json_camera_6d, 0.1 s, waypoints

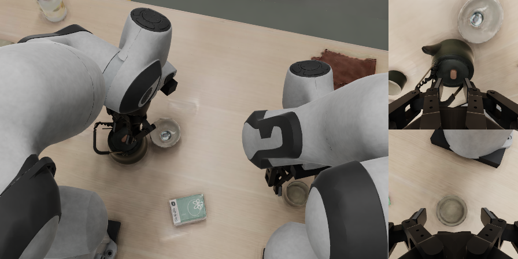R 232 128 1006, 10 72 69, -97 22 -9, 85. L -155 4 999, -26 57 78, 73 65 -23, 33. Camera 1050, 0 -34 -94
{"right": {"position": [0.232, 0.128, 1.006], "rotation": [0.211, 0.663, -0.718, -0.973, 0.216, -0.086], "gripper": 0.085}, "left": {"position": [-0.155, 0.004, 0.999], "rotation": [0.637, -0.510, 0.578, 0.728, 0.646, -0.231], "gripper": 0.033}}

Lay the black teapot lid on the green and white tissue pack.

{"right": {"position": [0.236, 0.141, 1.028], "rotation": [0.216, 0.656, -0.723, -0.970, 0.228, -0.083], "gripper": 0.085}, "left": {"position": [-0.157, 0.013, 1.014], "rotation": [0.643, -0.504, 0.576, 0.721, 0.652, -0.234], "gripper": 0.033}}
